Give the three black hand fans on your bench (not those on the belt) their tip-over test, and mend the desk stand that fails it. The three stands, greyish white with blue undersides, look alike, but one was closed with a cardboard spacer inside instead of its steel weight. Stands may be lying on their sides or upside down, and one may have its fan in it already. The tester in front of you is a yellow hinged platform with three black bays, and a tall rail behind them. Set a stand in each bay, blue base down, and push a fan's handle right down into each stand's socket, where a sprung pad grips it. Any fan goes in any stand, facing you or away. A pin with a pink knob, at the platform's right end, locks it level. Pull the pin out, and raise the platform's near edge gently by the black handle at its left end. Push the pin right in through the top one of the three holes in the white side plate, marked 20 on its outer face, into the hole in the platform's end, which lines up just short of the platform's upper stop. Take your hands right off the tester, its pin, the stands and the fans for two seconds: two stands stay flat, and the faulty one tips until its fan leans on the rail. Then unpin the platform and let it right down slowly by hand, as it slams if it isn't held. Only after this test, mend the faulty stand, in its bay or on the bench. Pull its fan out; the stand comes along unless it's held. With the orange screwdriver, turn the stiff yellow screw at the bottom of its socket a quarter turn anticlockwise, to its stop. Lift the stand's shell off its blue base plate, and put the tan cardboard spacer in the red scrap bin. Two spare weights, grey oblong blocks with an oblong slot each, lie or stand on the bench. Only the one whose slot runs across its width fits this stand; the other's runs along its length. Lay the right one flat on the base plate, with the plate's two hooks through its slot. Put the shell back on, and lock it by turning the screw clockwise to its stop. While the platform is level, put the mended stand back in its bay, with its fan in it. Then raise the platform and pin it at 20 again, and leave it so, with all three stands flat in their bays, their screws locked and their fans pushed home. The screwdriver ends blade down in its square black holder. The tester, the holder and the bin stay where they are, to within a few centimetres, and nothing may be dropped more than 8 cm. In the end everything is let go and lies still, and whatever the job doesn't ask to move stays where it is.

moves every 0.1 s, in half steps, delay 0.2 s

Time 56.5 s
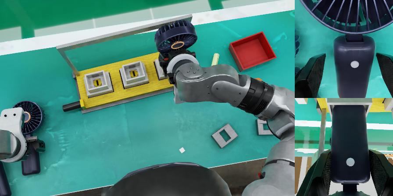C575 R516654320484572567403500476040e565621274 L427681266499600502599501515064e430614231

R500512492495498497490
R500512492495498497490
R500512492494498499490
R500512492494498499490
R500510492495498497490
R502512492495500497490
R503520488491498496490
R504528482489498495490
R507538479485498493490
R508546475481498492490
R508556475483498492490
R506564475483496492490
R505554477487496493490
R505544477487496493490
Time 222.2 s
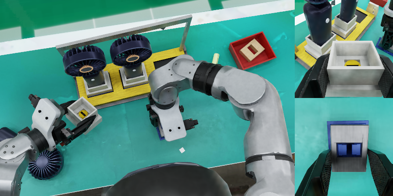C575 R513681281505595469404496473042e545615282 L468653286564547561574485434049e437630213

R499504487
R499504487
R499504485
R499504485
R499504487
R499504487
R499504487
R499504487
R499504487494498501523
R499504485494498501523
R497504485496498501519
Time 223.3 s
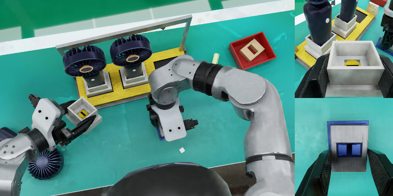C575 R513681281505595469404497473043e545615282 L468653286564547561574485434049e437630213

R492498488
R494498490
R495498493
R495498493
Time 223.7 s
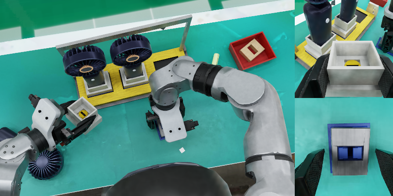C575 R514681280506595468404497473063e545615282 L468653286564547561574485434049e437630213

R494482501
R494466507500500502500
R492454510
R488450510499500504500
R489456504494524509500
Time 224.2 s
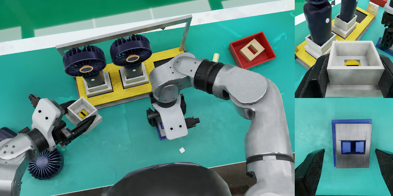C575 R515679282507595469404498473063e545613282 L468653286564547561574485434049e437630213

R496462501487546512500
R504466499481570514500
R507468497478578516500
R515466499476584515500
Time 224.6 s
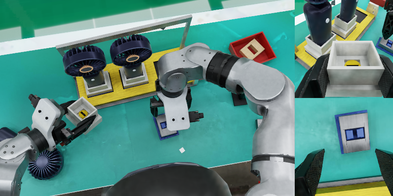C575 R516672285499594467400496492063e551609282 L468653286564547561574485434049e437630213

R511466496476582515500e577498468
R515466497476584515500e576498461 L539508498507510495490
R518464504479584514500 L577516496512522490490
R515462505481578514500 L626524493521536486490
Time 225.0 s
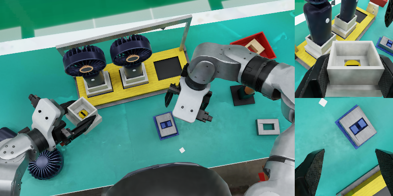C575 R523668286476590463410494543063e565607278 L469653286565546561573484434049e437631213

R518466504481576514500 L652528488526544485490
R512472501483562513500 L670534480526548485490
R506478499485550511500 L672536474527550488490
R494484499492526508500 L654534470527550490490
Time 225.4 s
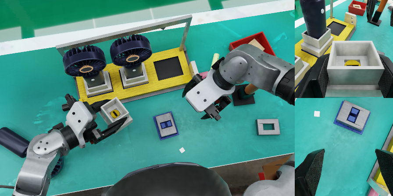C575 R529664288456585471441497581063e576604271 L490656286580531552558487419049e443639217

R490490498496512507500 L632532469528548494490
R486492497499502506500 L579532474517532498490
R488492497 L539532482508516500490
R491494496 L513524487502506500490
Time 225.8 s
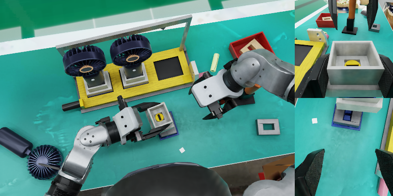C575 R531662288450583476455499590063e579602267 L514662283592519533534499406049e453647225

R490492498 L512514492
R490492498 L512508492
R490492498 L512508492
R490492498 L512502492
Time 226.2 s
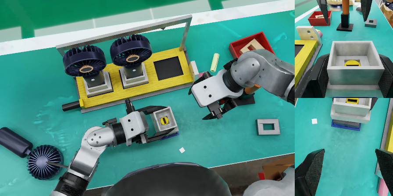C575 R530662288450583476456500590063e579602267 L516666282593519531531501405049e455648226

R490492498 L512498492
R493496496 L512496492
R495498497 L512496492
L512496492
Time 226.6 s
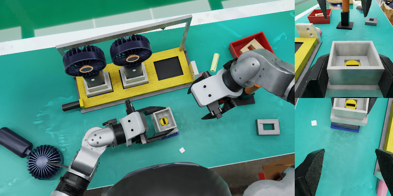C575 R530662288449582476456499590063e579602267 L516667282593520531531501405049e456648226

L512496492
L512496492
L512496492
L510496494
L507496497
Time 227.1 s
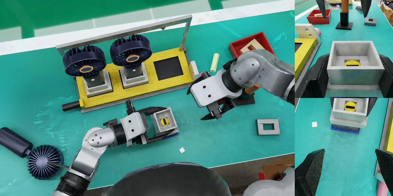C575 R529661288448582475456499590063e579602267 L516667282593519530531501405049e456648226

L504496499
L504496501
L502496500
hold
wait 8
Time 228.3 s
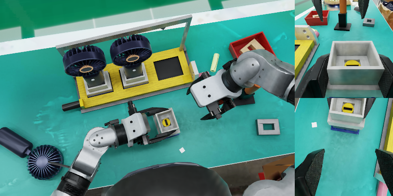C575 R529661288448582476456499590063e579602267 L517667281594519529530501405049e456648226

R526488512500514492485 L502506500
R552476526501528484485 L502510500
R585458541502550474491 L500516500
R606448548503562470500 L498520500
R619446547501572466500 L500514500
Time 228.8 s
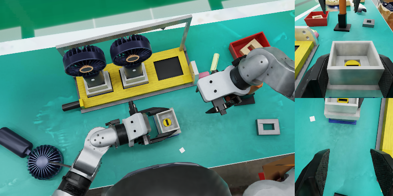C575 R535659291451585483467500594050e580599265 L517667281594518529529501404049e456648226

R618450540501574466500 L500510500
R609472528499574465500 L500506498
R599492518497570467500 L498506500
R568514507495556474500 L498510500
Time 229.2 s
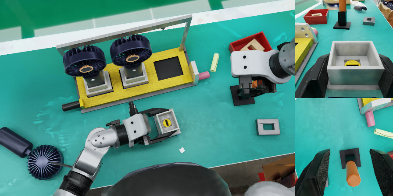C575 R555649299466594502508500600049e584592257 L517669281594518529529501404049e457649227

R547524502496544479500 L498516500
R523520499496524489500 L500522500
R513514497497512493500 L498526500
R509506498 L498528498
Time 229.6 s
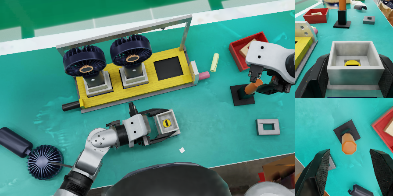C575 R565651300482598508538499593049e584591256 L517670281594518529530501404049e458649227

R506504499 L497526497
R506502499 L498518498
R508502500 L498510498
R506502499 L498508498
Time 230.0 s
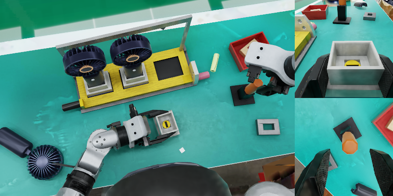C575 R565652300483598508540499591049e584591257 L517673281594518529529501404049e459649227

R506502499 L498508498
R506502499 L498508498
R508502502 L498508498
R508502502 L498508498
R508502502 L498508500
R506502501 L498508498
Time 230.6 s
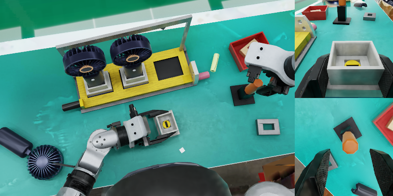C575 R566652300483598508541499591049e584591257 L517673281594517529529502404049e459649228

R504502501 L498508498
L498508498
L498508498
L498508498
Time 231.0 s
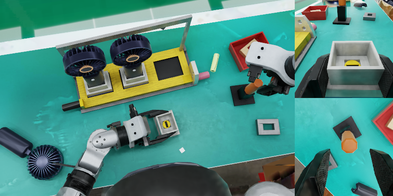C575 R566652300484598508541499591049e584591257 L517673281594517529529502404049e459649228

R500518500498496500500 L498504498
R498534500500492498500 L498500498
R495548503500492498500
R493550505
R493540505
R497528503
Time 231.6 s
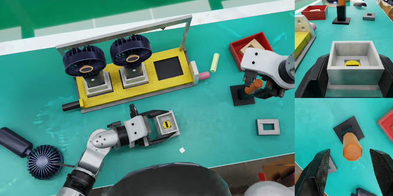C575 R565658300484599506538500593049e584593258 L518673281594518529529501404049e459649227

R497512503
R498504502
hold
hold
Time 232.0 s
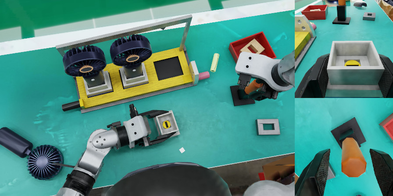C575 R565663300485599507537499593049e583595260 L517673281594518529529501404049e459649227

R500500500502500502460 L500502500498504500490
R500500500502500502460 L500504498500508500490
R500484500500500500465 L500504498500508500490
R502468500500502500479 L500504500
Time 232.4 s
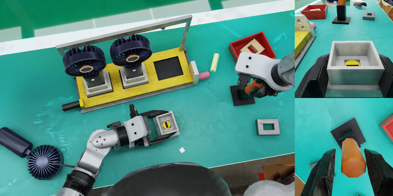C575 R565663300484599507537499593029e583595260 L517673281594518528528501404049e459649227

R502458500500502500479
R502456500500500500479
R500454502
R502454502
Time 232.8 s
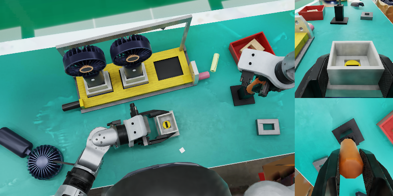C575 R565658300484598507538500593022e583593259 L517673281595518526526502403049e459649229

R502464502
R502474502
R502472502
R501464504
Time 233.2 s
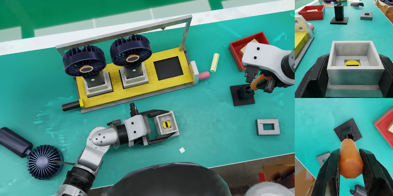C575 R565652300484598506538500593022e583591258 L517673281595518526526502403049e459649229

R489464502504478499490
R478472497506454499490
R457478489506430499490
R442482485506418501490
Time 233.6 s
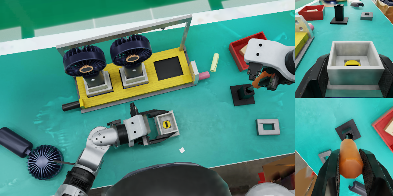C575 R564647300483598505532500595022e583590257 L517673281595518526526501403049e459649229

R427486480504412501490
R421490479504410501490
R415492475504410501490
R414494473504412501490
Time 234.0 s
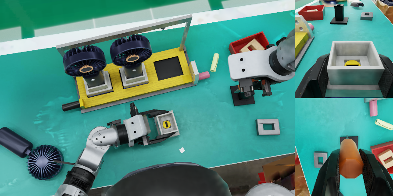C575 R553645297480598498485499599022e583590259 L517673281595518526526501403049e459649229

R415494469504412501490e476522542
R417494467504414501490e472524545
R417492469508414502490
R418490472510414502490
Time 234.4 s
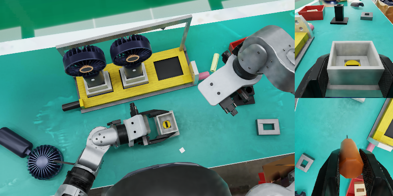C575 R538646291482598487437499578022e578593266 L517673281595518526526501403049e459649229

R425496467508412502490
R430500466506412499490
R439502472509416498490
R444506475509416496490e431494536
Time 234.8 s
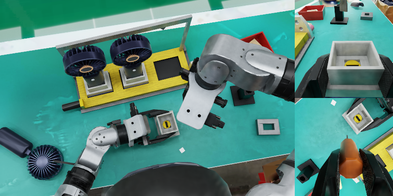C575 R524645284489598481406497535022e570596274 L517673281595518526526501403049e459649229

R465510484509428496490e441490526
R478514487506438493490
R491526494503464497490
R496532499502482498490
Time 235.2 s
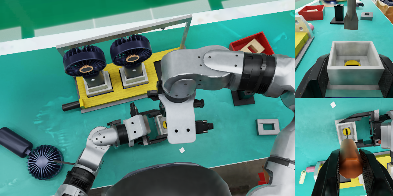C575 R514647280500598482401498488022e559597281 L517673281595518526526501403049e459649229

R501532504e494494501
R500526502e491486502
R502518502
R500514498
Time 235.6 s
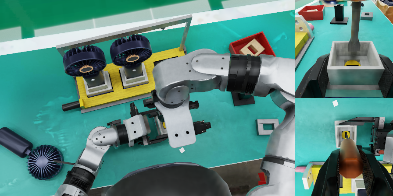C575 R514652279503598483403499477022e556598282 L518673281595518526526501403049e459649229

R498504500
hold
hold
hold
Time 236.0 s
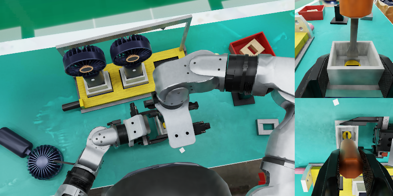C575 R514654279503598483403499477022e556597282 L518673281595518526526501403049e459649229

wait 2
R498504502
R498510502
R498516500
R500518500500502500490
R500512500
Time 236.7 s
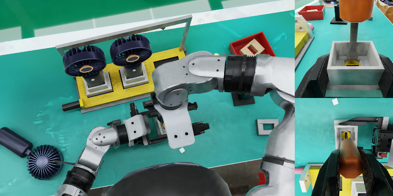C575 R514655279503599483403499476022e555598282 L518673281595518526526501403049e459649229

R500506500e496492501
R500502500e496490501
hold
hold
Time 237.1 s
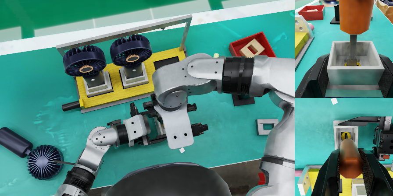C575 R514657280503599484403499476022e555598282 L518673281595518526526501403049e459649229

hold
hold
R498498498
R497496495
R497496495
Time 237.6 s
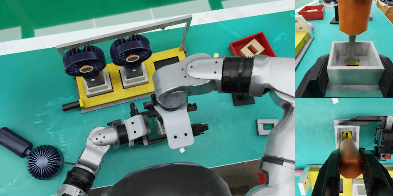C575 R514657280503599484403499477022e555597282 L518673281595518526526501403049e459649229

R498498498
R500504498
R500512498
R500514498
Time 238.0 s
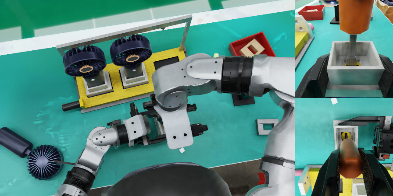C575 R514657279503599484403499477022e555597282 L518673281595518526526501403049e459649229

R502512500
R504508501
R504506501
R504506501
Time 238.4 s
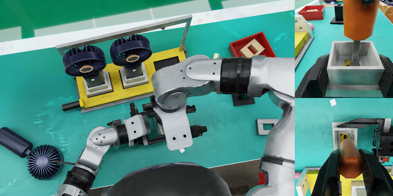C575 R513658279503598483403498477022e554598282 L518673281595518526526501403049e459649229

R504506501
R504506501
R504506501
R504506501
R504506501
R504506501
R504506501
R504506501
R504506501
R504506501
R504500501
R504492501
R504486501
R502480502
R500486500
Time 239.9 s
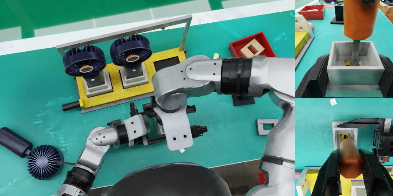C575 R513658279502599483403498477022e555598282 L517673281595518526526501403049e459649229

R498494500
hold
hold
hold
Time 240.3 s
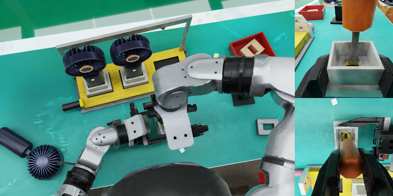C575 R514656279503599484403499477022e555597282 L517673281595518526526501403049e459649229

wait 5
R502504500
R505508503
R503506503
R503504507
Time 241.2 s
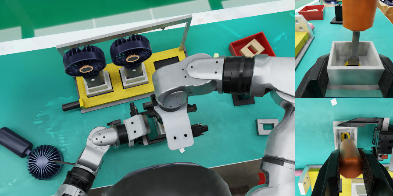C575 R514656279502598483403498477022e555597282 L517673281595518526526501403049e459649229

R503504505
R503504505
R502502502
R501502504
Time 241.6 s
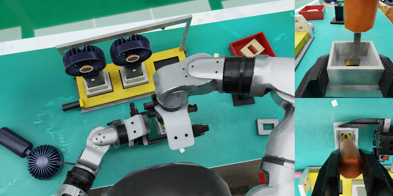C575 R514657279503598482403498477022e555597282 L517673281595518526526501403049e459649229

R501502504
R501502504
R501502504
R501502504
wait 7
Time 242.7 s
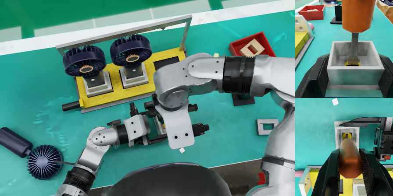C575 R514657279503598483403499477022e555597282 L517673281595518526526501403049e459649229

hold
R498506500
R500512500
R500514500
R502512498
R502508498
R502504498
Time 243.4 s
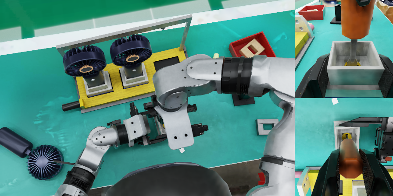C575 R514659279503599483403499476022e555598282 L517673281595518526526501403049e459649229

hold
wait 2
R500502498498514500490 L498504500498494500490
R500502500500526500490 L498506500498490502490
R502500500500542500490 L498506500498482502490
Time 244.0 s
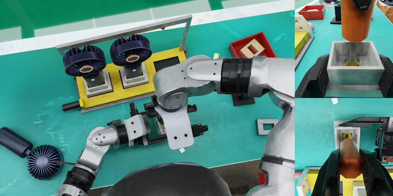C575 R514659279503599483403499477022e555598282 L517673281595518526526501404049e459649229

R502500500498552500490 L498506500498480502490
R502500500498558500490 L498506502498476502490
R502500500498560500490 L498506502498476502490
R502500500500560498490 L499506504498476502490
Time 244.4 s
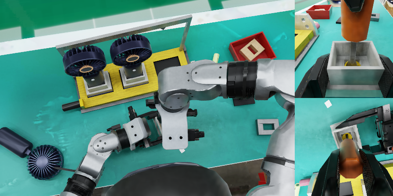C575 R514659279498599483400498499022e557598282 L517673281592517536536501407049e459649225

R502500502500560498490 L500506502498476502490
R503500503500562498490 L498506502498476502490
R503500503498562500490e513514497 L498506502498476502490
R505502503498562500490e511518496 L497504503498476502490
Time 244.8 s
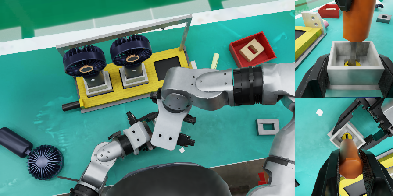C575 R513659279493599485405499532022e559598281 L517673282586517548549501413049e461650220

R503500505500562500490 L499502504500474502490
R505500503500560498490 L497502503500474502490
R507500504500562498490 L497502503500474502490
R507502504499550496490 L498502502498480502490
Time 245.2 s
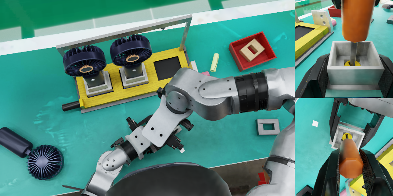C575 R513659279488598487422499563022e561600280 L517673282578517560561501421049e463650215

R507502504499542496490 L498502502498482502490
R508502502499524496490 L500502502498490500490
R508502502500514498490 L500502500500494500490
R508502502500508498490
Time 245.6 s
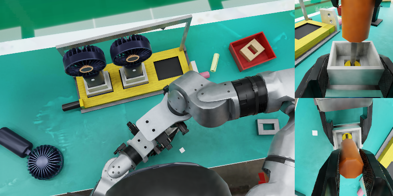C575 R513659279486599490441499581022e560602281 L516673282571518568569501428049e465650211

R508502502500506498490
R508502502
R508502502
R507502504
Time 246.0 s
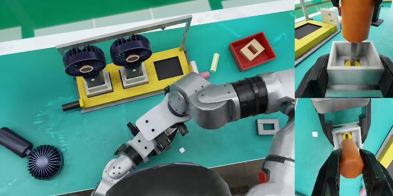C575 R513659279486599491443499582022e560603281 L516673282571518568569501428049e466650211

R507502504
R508502502
R505502503
R507502504
